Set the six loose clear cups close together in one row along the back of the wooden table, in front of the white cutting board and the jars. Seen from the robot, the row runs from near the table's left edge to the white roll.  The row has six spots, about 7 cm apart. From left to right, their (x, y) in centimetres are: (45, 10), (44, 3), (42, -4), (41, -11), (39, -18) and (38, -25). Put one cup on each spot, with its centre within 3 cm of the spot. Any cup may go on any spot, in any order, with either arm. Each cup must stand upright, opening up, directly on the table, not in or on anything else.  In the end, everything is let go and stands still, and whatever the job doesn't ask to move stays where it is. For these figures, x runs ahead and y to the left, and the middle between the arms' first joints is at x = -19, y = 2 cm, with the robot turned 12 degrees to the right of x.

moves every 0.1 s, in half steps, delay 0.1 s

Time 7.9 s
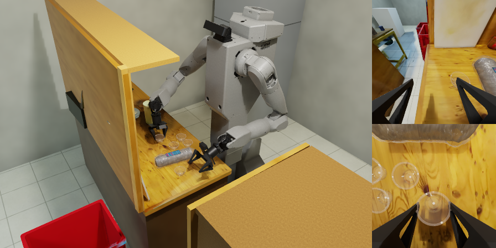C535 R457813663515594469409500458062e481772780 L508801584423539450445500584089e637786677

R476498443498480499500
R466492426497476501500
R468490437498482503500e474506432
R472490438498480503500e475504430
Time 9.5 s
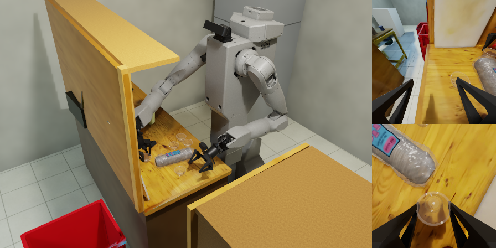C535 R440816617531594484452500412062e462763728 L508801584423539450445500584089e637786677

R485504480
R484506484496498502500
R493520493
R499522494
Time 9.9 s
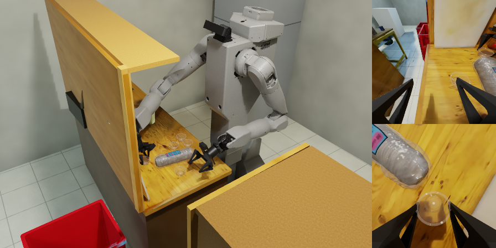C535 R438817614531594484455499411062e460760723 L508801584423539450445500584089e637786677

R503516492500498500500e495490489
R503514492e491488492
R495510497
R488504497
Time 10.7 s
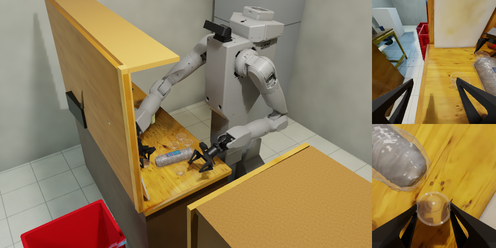C535 R438822613531594485456500410065e460760722 L508801584423539450445500584089e637786677

R498502499500500500514
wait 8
R498484499
R498468499
R499442502498500499500
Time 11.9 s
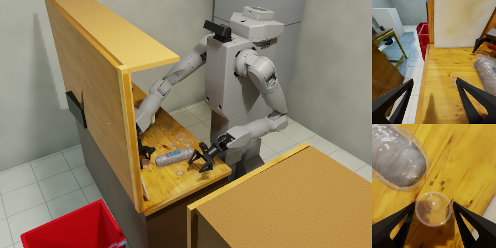C535 R439821613532594486457501410082e459759722 L508801584423539450445500584089e637786677

R499420502497500498500
R511414527496500495500
R524418550497502493500e468478572
R538454565497502493500e475486587
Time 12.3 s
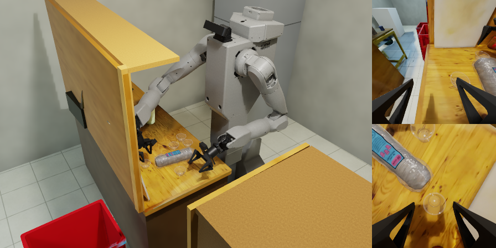C535 R444804614536592482457499410082e457757728 L508801584423539450445500584089e637786677

R537490573501502496500
R540506570501502496500
R548510569499500494500
R551508564497500493500
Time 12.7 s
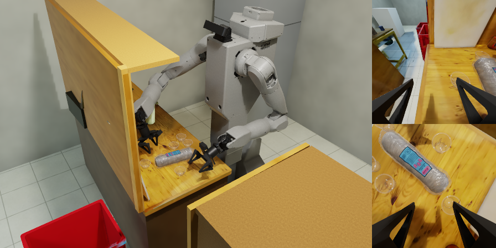C535 R451803625538591481458499409082e455757741 L508801584423539450445500584089e637786677

R547504563497502493500e500494575
R543506565499502494500e499490577
R541504568501502496500
R540500563498502496500
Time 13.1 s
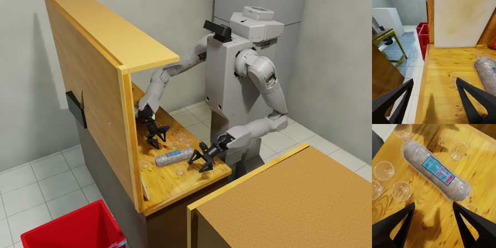C535 R462803637542588479457499410082e456757756 L508801584423539450445500584089e637786677

R548510564499500494500
R547514563500500493500
R540512556502502494500
R518506534
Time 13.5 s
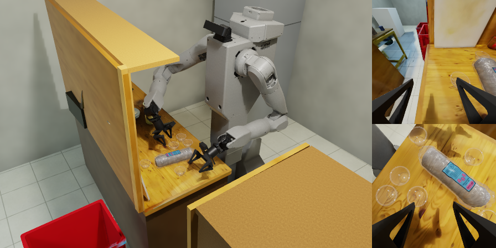C535 R472805648546586478458500409082e459758766 L508801584423539450445500584089e637786677

R514508526498502499500
R513510521
R518512527499500497500
R515514527
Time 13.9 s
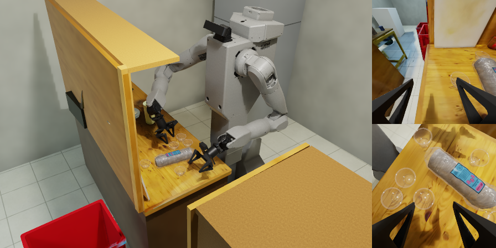C535 R474806651546586476457498410082e461758771 L508801584423539450445500584089e637786677

R511510519
R509508516
R507510514501500498500
R507512514
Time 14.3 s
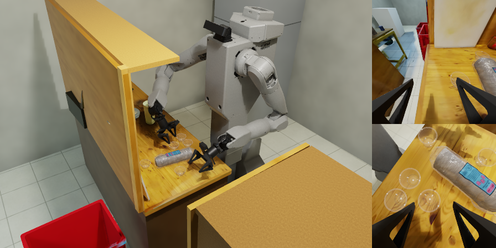C535 R477808654547585477457499410082e462758774 L508801584423539450445500584089e637786677

R505510513
R507508512499500497500
R502504508
R500502507
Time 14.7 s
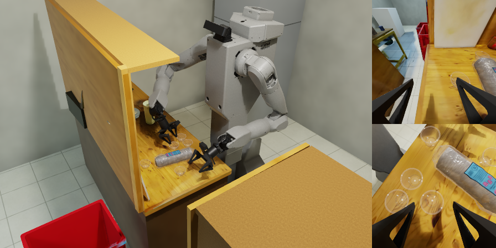C535 R478810655548584477457500410082e463758775 L508801584423539450445500584089e637786677

R497500505
R497500505
R497500505
R497500505
hold
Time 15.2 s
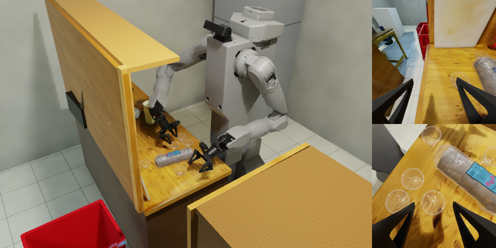C535 R478810656549584477457500410082e463758776 L508801584423539450445500584089e637786677

hold
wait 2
R504518501
R508536498
R510548500
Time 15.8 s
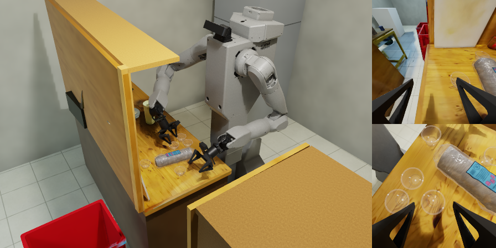C535 R478811656548584476457499410082e463758776 L508801584423539450445500584089e637786677

R509552501
R508536496
R505526496
R502512497499500502475
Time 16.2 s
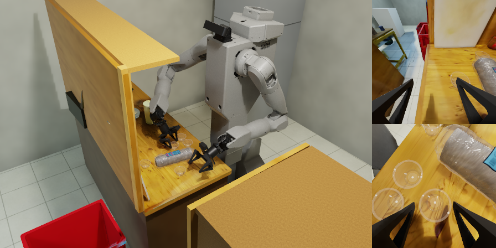C535 R479820657549584477457500410082e465760776 L508801584423539450445500584089e637786677

R502504497499500502475
R504502498500500500487
R504502498502500501495
R504502498502500501494
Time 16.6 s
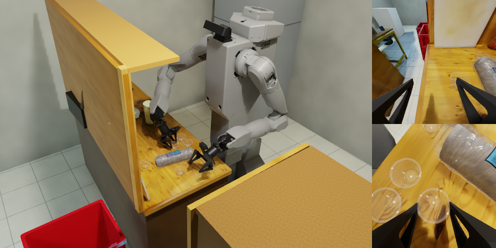C535 R478820657548584476456500410063e465761776 L508801584423539450445500584089e637786677

R502502497500500500494
R504498498500500500504
R504492498
R504478498
R501466498
R501460498
R496460499
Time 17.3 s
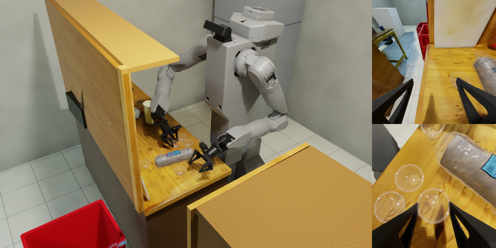C535 R480817656549584477457500410063e465760776 L508801584423539450445500584089e637786677

R497476501
R500490500
hold
hold
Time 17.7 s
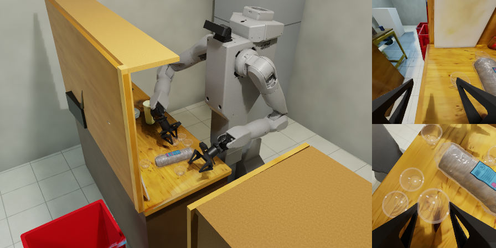C535 R480812656548584476457499410063e464759777 L508801584423539450445500584089e637786677

hold
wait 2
R484500492500506500506
R470500484500514500500
R449500473500526500500
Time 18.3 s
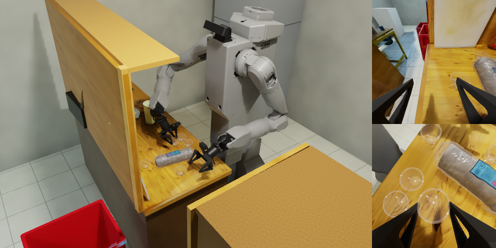C535 R478813656548584476454500411063e464759776 L508801584423539450445500584089e637786677

R437500465499532502500
R459502472500520500500
R460502473500520500500
R450500466498528499500
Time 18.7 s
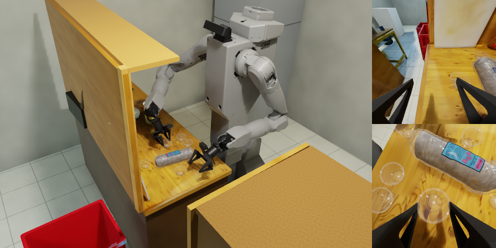C535 R467812651542585468439500420063e464760775 L508801584423539450445500584089e637786677

R454498469498524499500
R451502472500524500500
R446502466500528500500
R454500469498524499500
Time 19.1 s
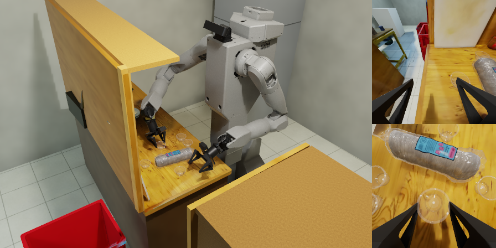C535 R457812645535585461426500433063e464761772 L508801584423539450445500584089e637786677

R454502469498524499500
R446502466500530500500
R454500469500524500500
R456500468498522499500
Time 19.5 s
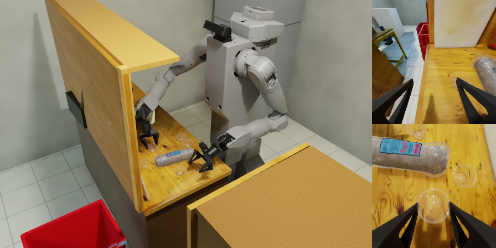C535 R445812639527585455414499448063e464763767 L508801584423539450445500584089e637786677

R446502466498528499500e513522463
R452500468500524500500e514522466
R464508471500522500500
R469516474500520500500
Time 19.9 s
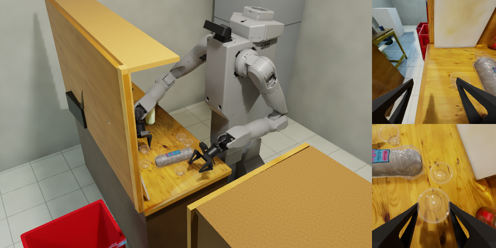C535 R434811633518585450406499465063e466767761 L508801584423539450445500584089e637786677

R470518477498520499500
R481510485500512500500
R492516490
R496520492
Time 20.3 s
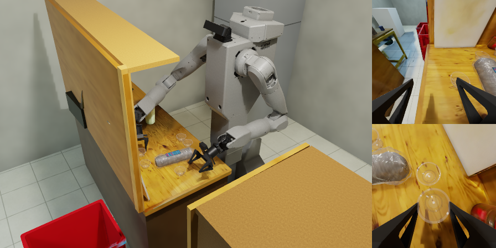C535 R429814630513585449403500474063e468769757 L508801584423539450445500584089e637786677

R496524495500502500500
R496520495
R499516494
R501516496
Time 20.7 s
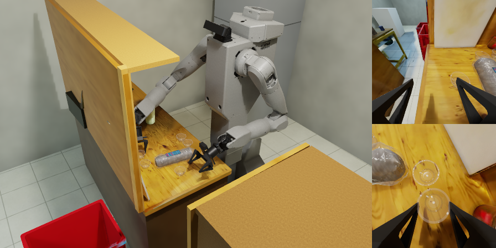C535 R428817630513585449403500475063e468769756 L508801584423539450445500584089e637786677

R502516497
R502516497
R503514499
R503510499
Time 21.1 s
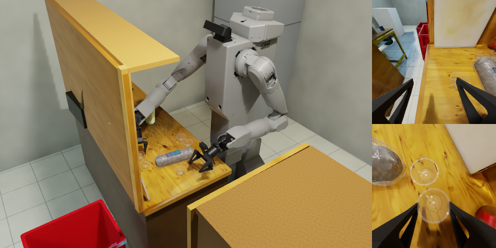C535 R428819630513585448403500475063e469770755 L508801584423539450445500584089e637786677

R504506498500500500520
R502504497500500500520
R501504498500500500513
hold
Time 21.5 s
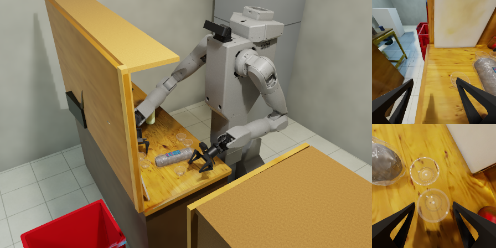C535 R428820630513585448403500475081e469770755 L508801584423539450445500584089e637786677

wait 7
R501484498500500500508
R501468498500500500508
R506444506500498500505
R511424512
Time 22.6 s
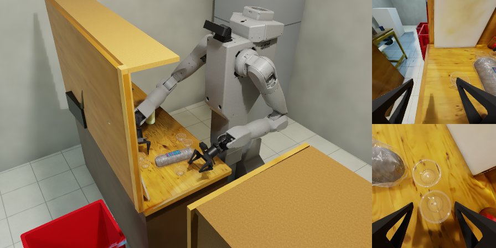C535 R430817629514585449403501475089e469770756 L508801584423539450445500584089e637786677

R524440533499496502500
R538464547
R552488555503496499500
R562506559
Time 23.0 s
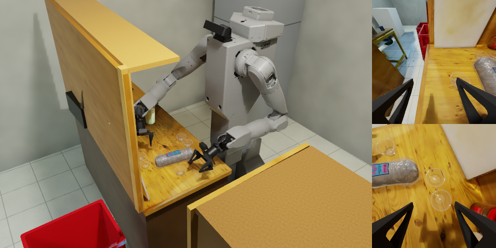C535 R436806633514584447404499472089e468768762 L508801584423539450445500584089e637786677

R560506555501496498500
R558506556500496500500
R557508558501496498500
R560506558501496498500
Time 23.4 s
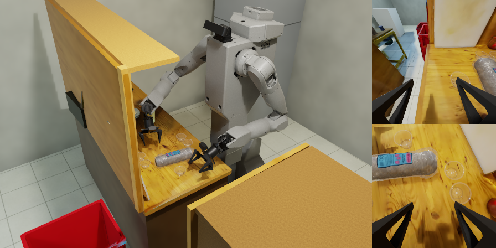C535 R449807644517584448405499469089e473768775 L508801584423539450445500584089e637786677

R558506556503496499500
R558506556503496499500
R558504556501496498500
R558504556501496498500
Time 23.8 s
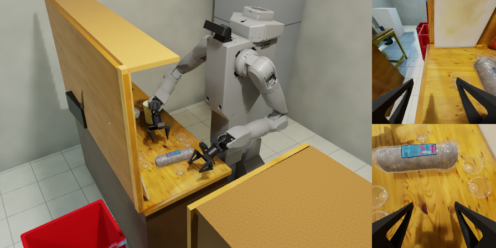C535 R459808653518584449406499466089e478767785 L508801584423539450445500584089e637786677

R558506556503496499500
R560506555503496499500
R560504555501494498500
R561506556
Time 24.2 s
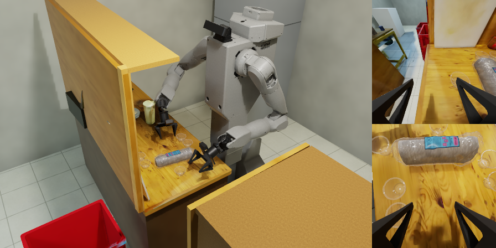C535 R472809663520584450407500463089e483764797 L508801584423539450445500584089e637786677

R555506554500496500500
R552506547
R532502531
R524502526503496499500
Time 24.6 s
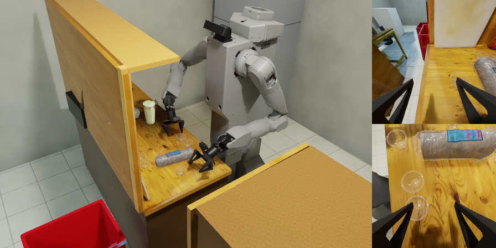C535 R482810672521584450408500461089e488760805 L508801584423539450445500584089e637786677

R521498522
R520498523
R521502522
R518502517
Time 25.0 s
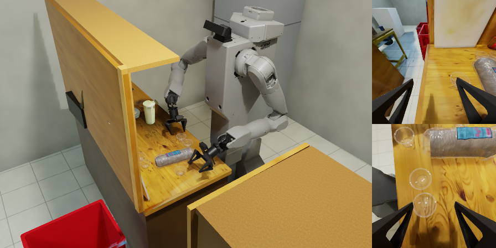C535 R485810674521584451408500460089e489758808 L508801584423539450445500584089e637786677

R511498512
R511498512500498500500
R510498514
R510498514
